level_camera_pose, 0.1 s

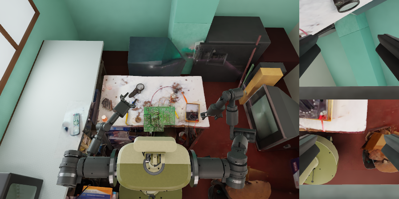R 453 1240 538, 0 100 0, 100 0 -1, 78. L -130 1273 747, 47 21 86, -79 -34 51, 72. Camera 1375, 1 87 49, 100 -1 0
R613810384500600500600500499078 L468818437547521586421466551072

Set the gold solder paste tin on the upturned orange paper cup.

L472819439554531578433459563074
